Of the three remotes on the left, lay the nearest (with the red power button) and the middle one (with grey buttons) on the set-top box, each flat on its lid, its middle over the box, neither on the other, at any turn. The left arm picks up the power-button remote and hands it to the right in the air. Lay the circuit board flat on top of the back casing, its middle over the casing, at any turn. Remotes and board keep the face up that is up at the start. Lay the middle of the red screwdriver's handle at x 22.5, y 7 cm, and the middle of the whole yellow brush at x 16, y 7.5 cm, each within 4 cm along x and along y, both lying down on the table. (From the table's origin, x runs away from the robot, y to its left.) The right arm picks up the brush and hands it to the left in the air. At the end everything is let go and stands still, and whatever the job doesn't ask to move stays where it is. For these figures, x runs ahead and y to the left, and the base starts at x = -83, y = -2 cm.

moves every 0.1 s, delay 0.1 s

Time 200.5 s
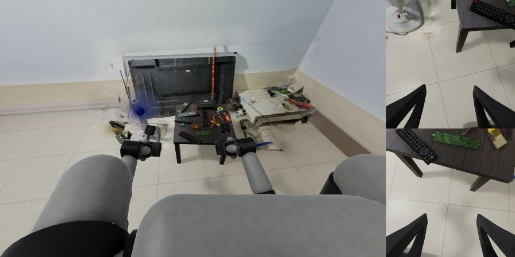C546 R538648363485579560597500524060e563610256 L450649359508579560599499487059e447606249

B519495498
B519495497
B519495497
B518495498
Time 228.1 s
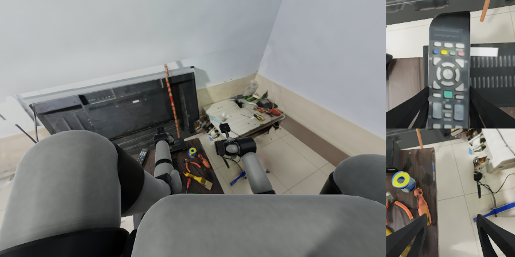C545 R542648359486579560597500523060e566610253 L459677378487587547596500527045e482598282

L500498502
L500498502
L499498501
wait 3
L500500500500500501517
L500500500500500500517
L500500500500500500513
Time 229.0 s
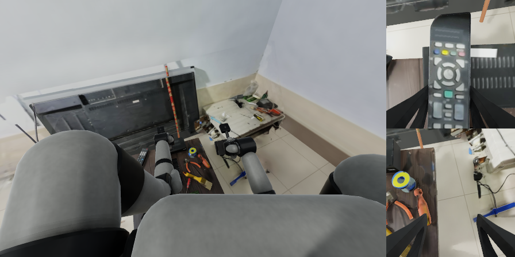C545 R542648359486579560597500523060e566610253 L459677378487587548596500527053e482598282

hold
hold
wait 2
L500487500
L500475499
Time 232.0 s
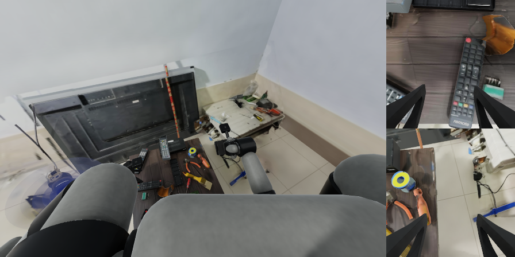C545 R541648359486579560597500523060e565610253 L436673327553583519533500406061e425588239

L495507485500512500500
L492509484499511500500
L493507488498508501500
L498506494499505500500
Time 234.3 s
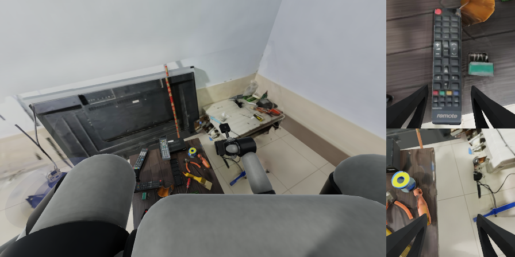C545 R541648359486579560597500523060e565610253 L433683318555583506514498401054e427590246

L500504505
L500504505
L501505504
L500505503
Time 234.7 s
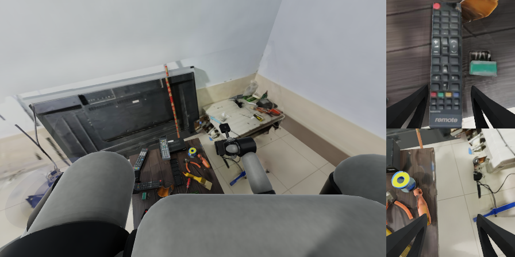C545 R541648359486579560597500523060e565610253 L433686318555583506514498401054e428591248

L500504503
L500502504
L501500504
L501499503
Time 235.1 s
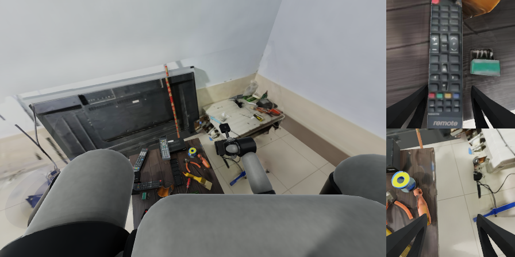C545 R541648359486579560597500523060e565610253 L433687318555583506514498401054e429592250

L501499503
L500499502
L500499502
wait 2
L500500501500499500494
L500500501500499500494
L500500500500499500488
L500500500500500500488
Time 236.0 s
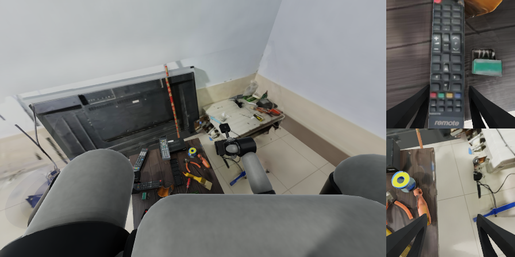C545 R541648359486579560597500523060e565610253 L432687319555583507515499401046e429592250

L500500500500500500488
L500500499500500500488
L500500499500500500494
L499500500500500500494
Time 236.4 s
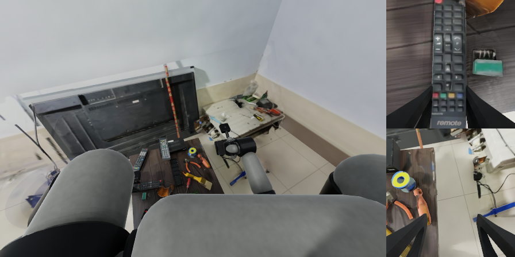C545 R541648359486579560597500523060e566610253 L432687319555583507515499401038e429592250

L500500500500500500494
L500499500500500500504
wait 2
R489502490502493501506 L496499505
R477505480503486501506 L492499510
R479508478502487500500 L491497513
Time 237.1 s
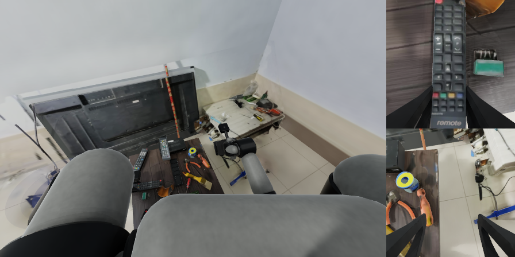C545 R538648358482577561596500529064e567610252 L432687320556583508515499401038e429592250

R481510478501488500500 L493488513
R476505479503485502500 L494479511
R479504481503487501500 L493479509
R481507479502488500500 L501479503500504501500
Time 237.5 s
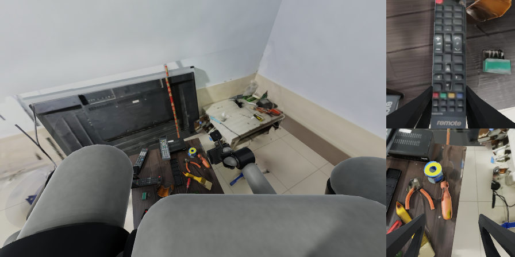C545 R528651350469575558588500547065e575609246 L430683324556583508515499401038e429590253

R476507477503486501500 L514477499500508501500
R479506480502487502500 L517480498500508500500
R482508480501487501500 L519488496498509500500
R477507479503485501500 L527493496498512501500
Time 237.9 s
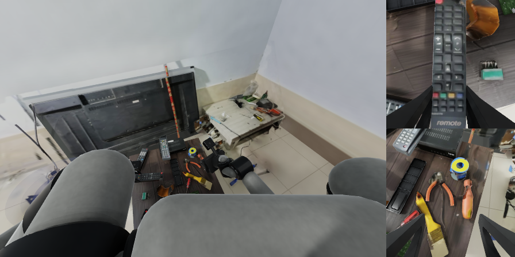C545 R519653341457573554578501562065e581607244 L435674326556583504506501400037e425587249

R479506481502487501500 L527495497499512500500
R482509481501488501500 L526494500500512500500
R478508481502486501500 L528493503500513501500
R479508481502487501500e510493507 L528492505501512500500
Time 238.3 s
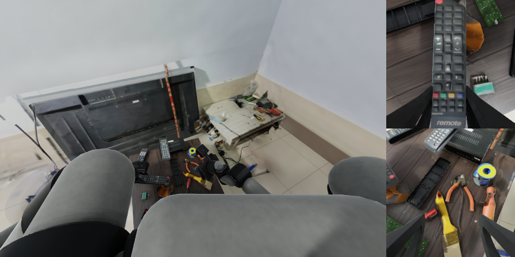C545 R509655333445569547565501576065e585605244 L445673324555583493490498401037e425587250

R480509481502487501500 L529491507501512499500
R479509481502486501500 L529493503500514501500
R480508482501488501500 L529493504501513500500
R479509482501488502500 L517494505502507499500
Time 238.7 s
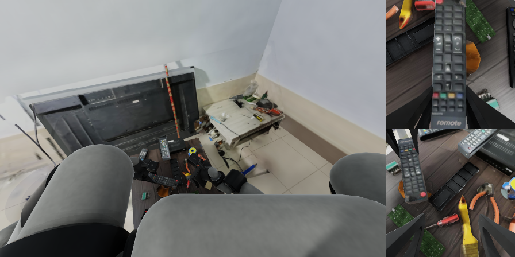C545 R499658325435567537550500587065e588603246 L457671324553583483473498404037e426587253

R476510482502486502500 L502496504
R477510482501487502500 L498498502
R479510493501492501500 L498498502
R482510502501496500500 L498498502e496494504
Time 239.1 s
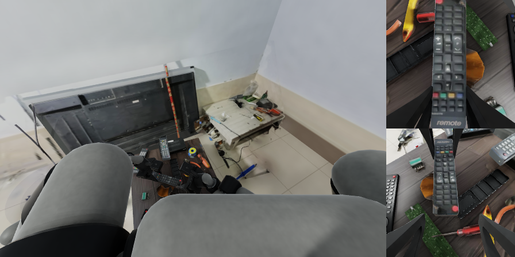C545 R491662317428565526535501594065e586603248 L460670325554582482469499405037e427588254

R484509503 L498498502e496493504
R486507501501498501500 L498498502
R490506500 L498500501
R493506501
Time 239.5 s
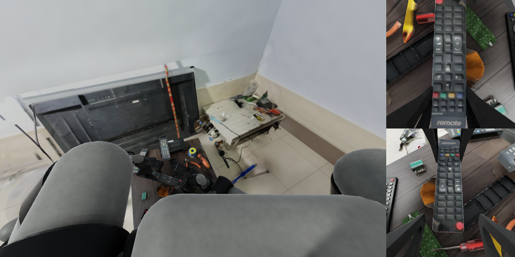C545 R485666318427564525532500595065e581605250 L461670325553583481468499405037e427587255

R493505502
R493505502
R494505501
R494505501
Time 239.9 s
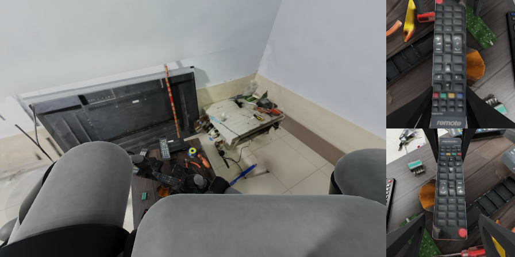C545 R482668319427564525532500595065e579606251 L460670326553583482468500405037e427587256

R494504501
R497502501
hold
hold
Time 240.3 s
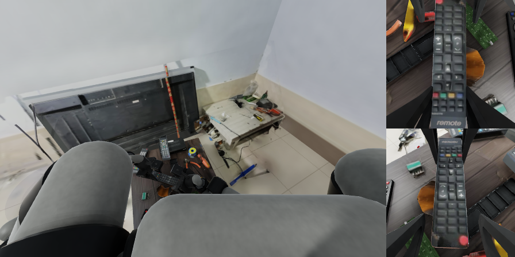C545 R481669319427564525532500595065e577606252 L460670325553583482468500405037e427587256

hold
hold
R500501499500499500494
R500501499500499500494
R500500500500500500488
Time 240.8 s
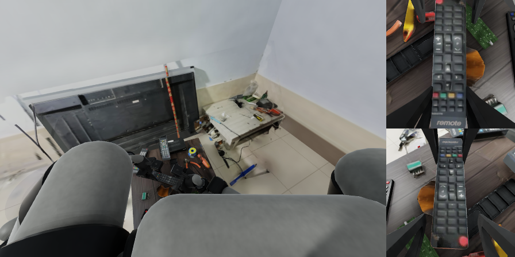C545 R481669319427564524531500595061e577606252 L460670325553583482468500405037e427587256

R500500500500500500488
R500500500500500500488
R500500500500500500488
R500500500500500500488
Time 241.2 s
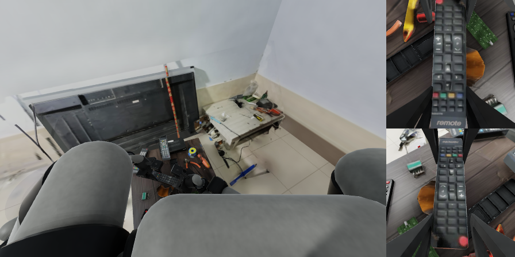C545 R481669319427564524531500595042e577606252 L460670326553583482468500405037e427587256

R500500500500500500488
R500500500500500500488
R500500501500500500494
R500500501500500500494
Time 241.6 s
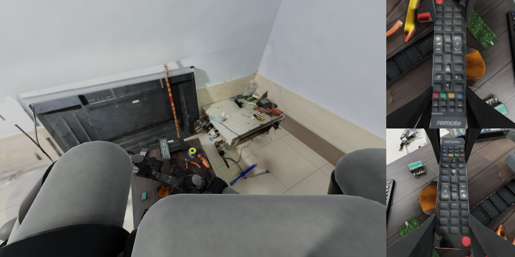C545 R481669319427564524531500595037e577606252 L460670326553583482468500405037e427587256

R500500500500500500494
R500500500500500500504
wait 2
L500500499500500500525
L500500499500500500525
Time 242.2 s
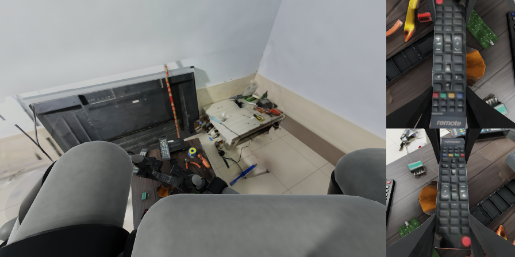C545 R481669319427564524531500595037e577606252 L460670326553583482468500405041e427587256

L500500499500500500516
R500498501
R500498500
hold
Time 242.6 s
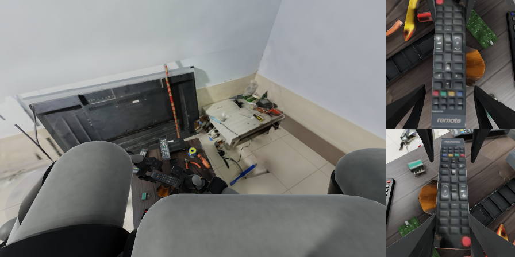C545 R481670319427564524531500595037e577606252 L460670326553583482468500405061e426586256

hold
L493490502
L487480504
L488482506500493501500
L492488508500485500500
R499497509 L498497503499482499500
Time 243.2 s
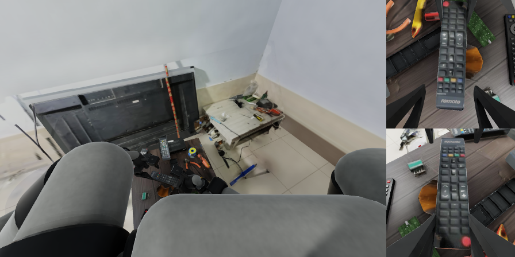C545 R481670319427564524531500595037e577606252 L457663328554583486475500403061e423583254

R500495517 L500503499498482499500
R501492530500502500500 L501502501500483499500
R502492537500503499500 L501500503500484499500
R500493530 L500500502500488499500
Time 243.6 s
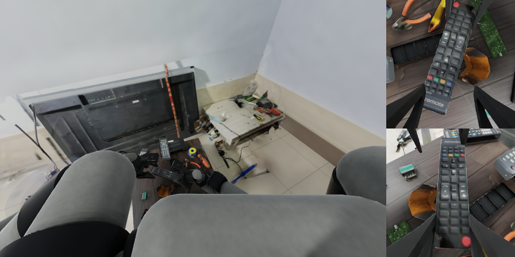C545 R481667327427564525532499595037e575606256 L457663329558582499500499400061e421582248

R500494530499505500500 L500500502500489499500
R500495533499508501500 L499501502500487500500e497497492
R500494537500508501500 L500501501500487499500e497497491
R500494538500511500500 L500500501500486499500
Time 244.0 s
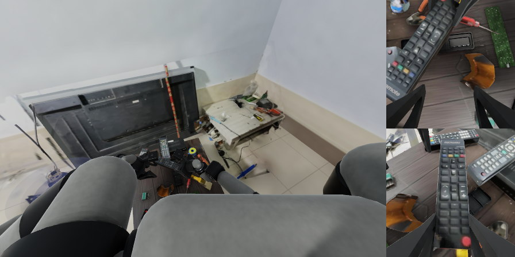C545 R482665339429564530538499592037e570606261 L457663330558581510517499402061e421582244

R500496538499514500500 L500500503500485499500
R499497529499512500500 L501501502500488500500
R499499526500514500500 L501501502500486499500
R501502528500517500500 L501499505501483499500
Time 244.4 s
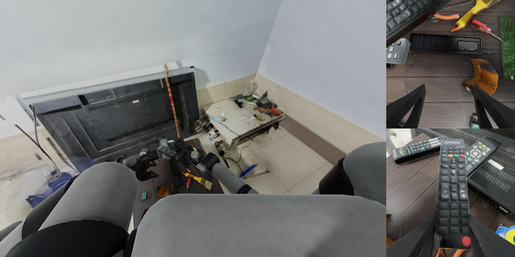C545 R482663353435563542553499585037e562606265 L457663331556580520536499407061e421583240

R501504526499519500500 L502499505501481499500
R499506521498518500500 L504500503501481498500
R498508518499518500500 L503500504502480498500
R499509517499519500500 L503500504502480498500
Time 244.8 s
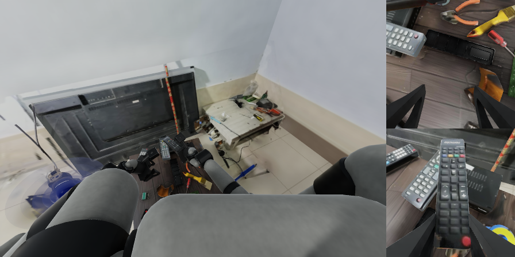C545 R484665364448564557573499568037e552605267 L457663334549580535559500419061e424587235

R498511514500518501500 L504500504501481498500
R497512511500515501500 L502499504501483498500
R497510507499510501500 L501498504501488499500
R497508504500506501500 L500498503501489499500
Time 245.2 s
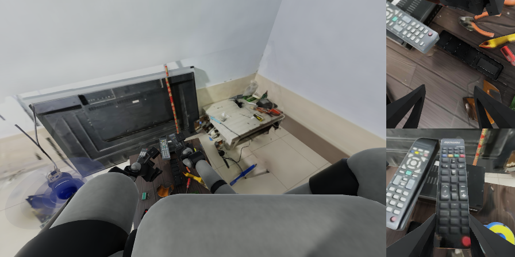C545 R484670370462564567587499549037e541603270 L458663335541578547576499435061e430593230

R498507503500504500500 L500498503501489499500
R499509500 L501499502501490499500
R499506502500502499500 L500499502501491499500
R499502504 L500499502501494499500
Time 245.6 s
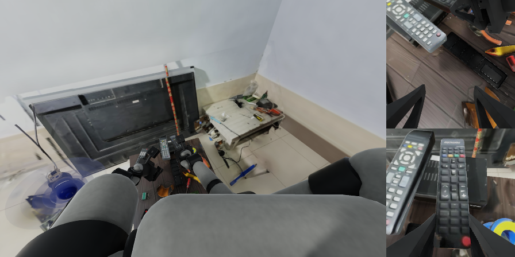C545 R484674370466565568589500545037e538602272 L458663336534577553584500446061e434596228

R498502502 L500499501500497500500
R499504502e495498502
R501505501
R497502499 L499498502
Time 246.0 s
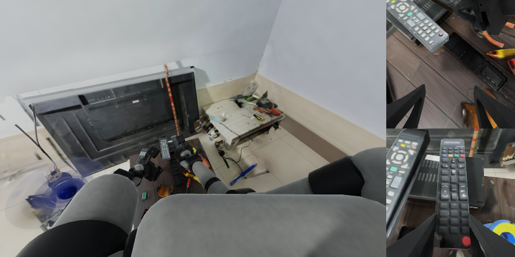C545 R485676372468564570590499543037e536600274 L458663336533577554586499449061e435597228

R495501497 L499498502
R497501498 L500499501
R498501498
R498501498
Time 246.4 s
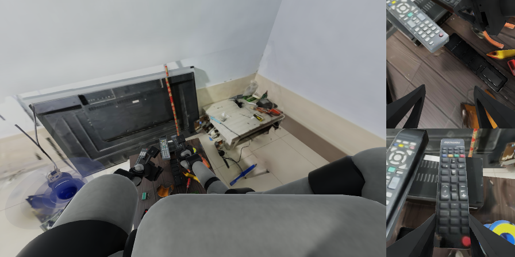C545 R485676372467564569590499543037e536600274 L459663336533577554586499449061e435597228

R498501498
R498500499
hold
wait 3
R500500500500500500517 L500500500500500500494
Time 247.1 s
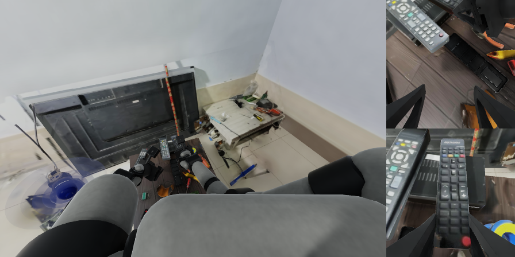C545 R484676371467564569590499543037e536600274 L459663336533577555586499450061e435597228

R500500500500500500517 L500500500500500500494
R500500500500500500512 L500500500500500500488
L500500500501500500488
L500500500500500500488
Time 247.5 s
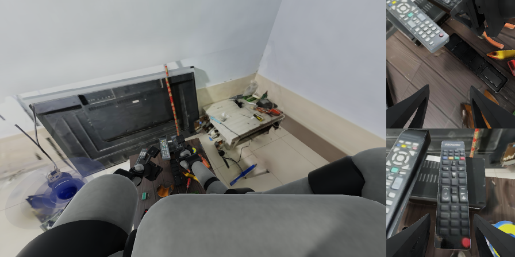C545 R484676372467564569590499543053e535600274 L459663336532577555586499450048e435597228

L501500500500500499488
L500500500500500500489
L500500500500500500494
hold
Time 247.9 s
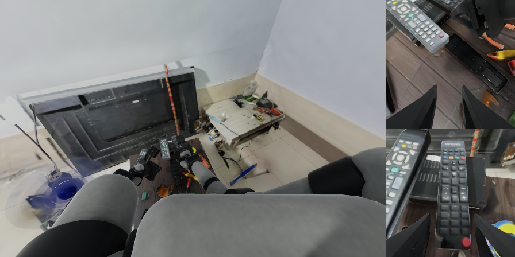C545 R484676371467564569590499543053e535600274 L459663336532577555586499450030e436597228

hold
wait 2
R501489500
R501478500
R515478506498498500500
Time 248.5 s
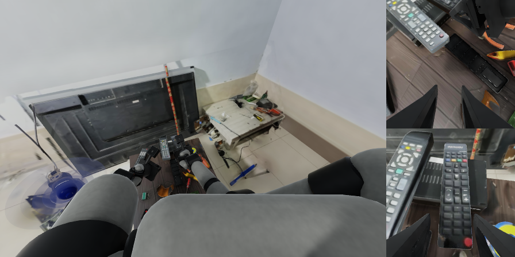C545 R483673371467564569590499544053e537601273 L459663336532577555586499450030e436597228

R530488508495496498500
R536493510494496496500
R534491508495496497500 L514504497498496501500
R535490506496497498500 L528508494495492502500
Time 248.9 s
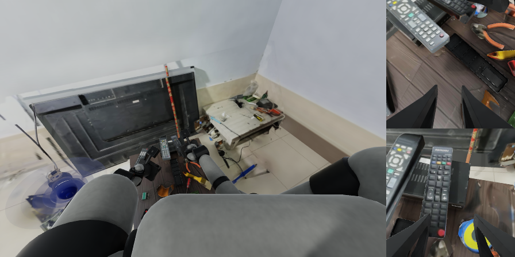C545 R492668373464569563587499550053e543603270 L459663336531578555587500451030e437598228

R537489505497497498500 L539508492495491501500
R539495498497497498500 L533505497496490503500
R539495495497498498500 L531505498496489503500
R538495494497498498500 L534506497495490502500
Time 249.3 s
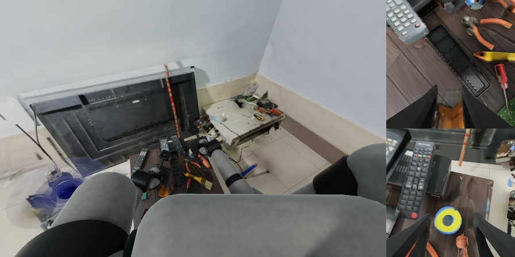C545 R506664374463572558584499554053e553605269 L473668332521583551593499463030e446604229

R536495492 L532508496495490502500e534514508
R537494490498499499500 L532508498495489502500
R536495486 L532512495494489502500
R534499481 L530512496495491501500
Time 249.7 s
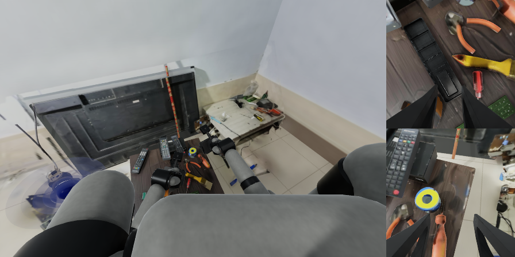C545 R520661372463574556583499556053e564606265 L486671330512587547597499477030e461610231

R533500478498499500500 L527513495495492500500
R531500478 L523514494495492501500e546504499
R531498478 L517515494497496500500e538502496
R529497476498500499500 L512516494498498498500
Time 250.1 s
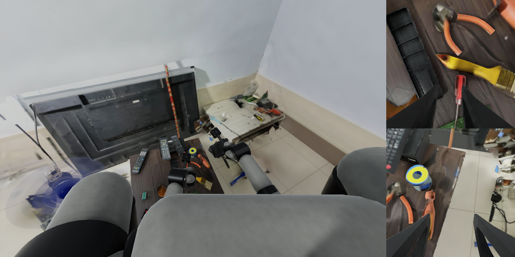C545 R534660365463575555582499557053e573607257 L495675329505590544599501488030e475612233

R516500482e513499485 L503511496e500500500
R514501485 L502509497
R509498489 L501506500
R513497487 L499504499
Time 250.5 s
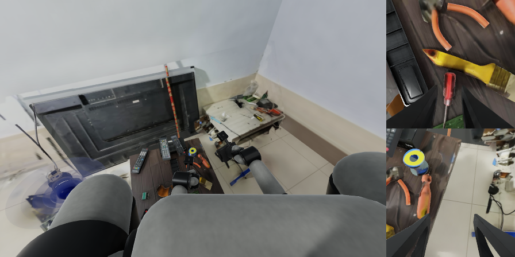C545 R541660358464576554582499557053e579607251 L498680327505590542599499490030e480612232

R511499485 L498500501
R511499485 L498499502
R508500488 L499500501
R506498491 L499500501
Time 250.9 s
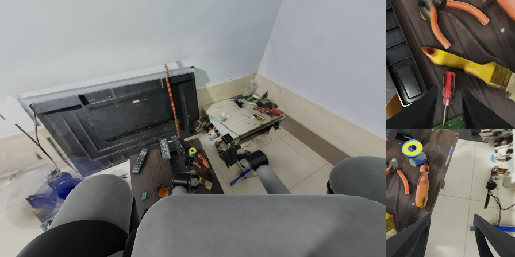C545 R546660354464576554582499557053e582607246 L498680327505590542599499489030e479612232

R504497492
R504498493
R504498493
R504498493
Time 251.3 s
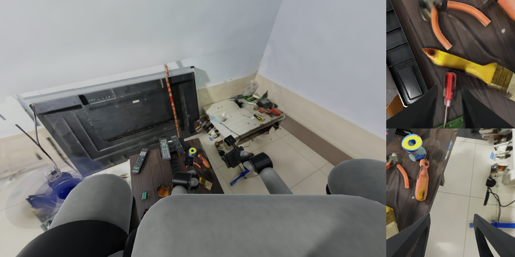C545 R549660351464577553582499557053e584607243 L498680328505590543599499489030e479612232

R503497494
R501498496
R499498498
R498497500
